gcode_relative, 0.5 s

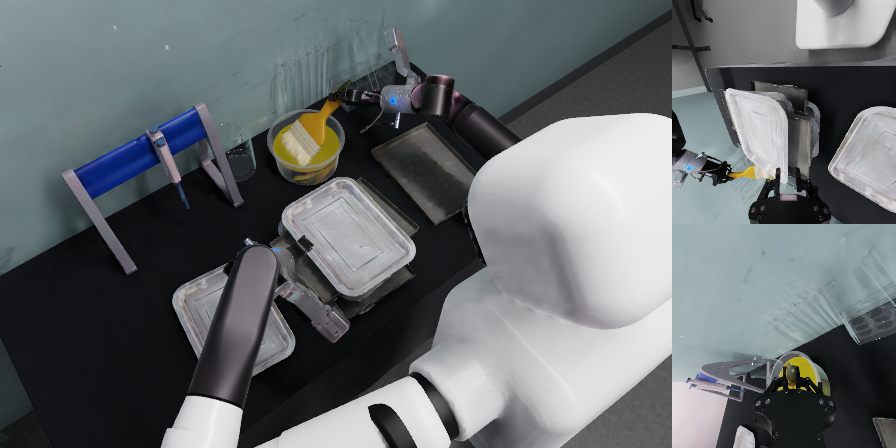R 687 -155 172, 81 40 -42, -2 -70 -71, 12. L 398 127 161, 36 -50 -79, -3 84 -54, 26. Camera -82 375 1103, 44 -31 -84, -57 -82 0

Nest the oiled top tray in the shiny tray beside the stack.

T1 G91 G1 X19.5 Y13.1 Z35.6 A-6.2 B1.2 C15.9 S0.0
T2 G91 G1 X0.0 Y0.0 Z0.0 A0.0 B0.0 C0.0 S25.9
